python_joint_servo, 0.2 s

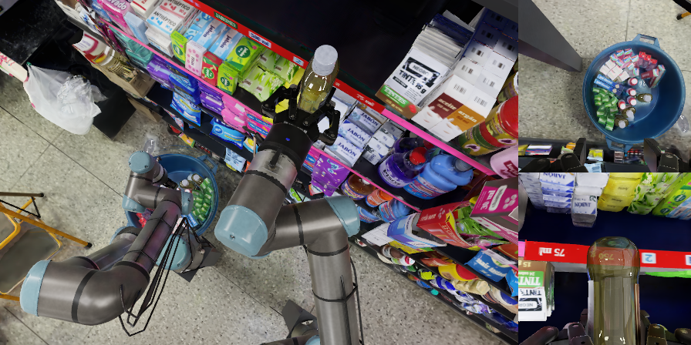R joints 134 -87 58 -139 -127 8, 452 110 1618, 98 12 -18, -12 99 0, 52. L joints 113 -106 151 -134 -90 19, 185 512 825, 0 0 -100, -7 100 0, 64. Camera 142 32 2189, 20 13 -97, 55 -84 0
right.servo_j([2.336, -1.510, 1.018, -2.418, -2.210, 0.141])
right.gripper.move(0.052)
left.servo_j([1.970, -1.856, 2.638, -2.347, -1.573, 0.332])
left.gripper.move(0.064)

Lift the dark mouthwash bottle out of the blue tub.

right.servo_j([2.355, -1.468, 0.888, -2.326, -2.291, 0.159])
right.gripper.move(0.012)
